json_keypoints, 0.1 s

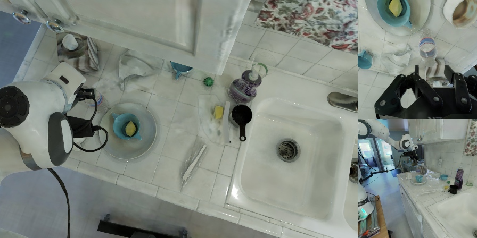R 675 175 458, 37 9 -92, -27 96 -1, 58. Camera 489 -162 1191, 22 4 -97, 19 -98 0
{"arm": {"points": [630.6, 164.0, 568.6, 686.1, 138.0, 458.3, 664.9, 212.7, 457.4]}}

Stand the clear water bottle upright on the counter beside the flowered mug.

{"arm": {"points": [640.0, 167.7, 566.2, 694.3, 143.2, 454.9, 671.2, 218.1, 454.8]}}
